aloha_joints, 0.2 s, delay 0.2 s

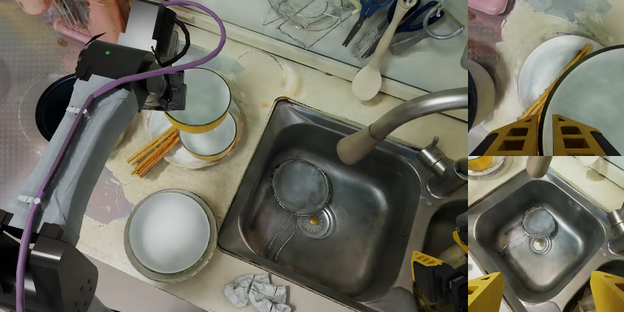R joints -59 56 60 -90 -46 -84, 166 -276 224, 64 32 -70, 45 -89 0, 63. L joints -11 103 95 -59 -5 -9, 418 163 179, 39 0 -92, -1 -100 -1, 7. Camera 69 22 809, 35 1 -94, 6 -100 1
[-0.190, 1.802, 1.652, -1.025, -0.079, -0.161, 0.07, -1.022, 0.969, 1.043, -1.569, -0.795, -1.461, 0.68]

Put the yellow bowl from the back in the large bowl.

[-0.244, 1.478, 1.372, -0.988, -0.154, -0.245, 0.00, -1.022, 0.969, 1.043, -1.569, -0.795, -1.461, 0.69]
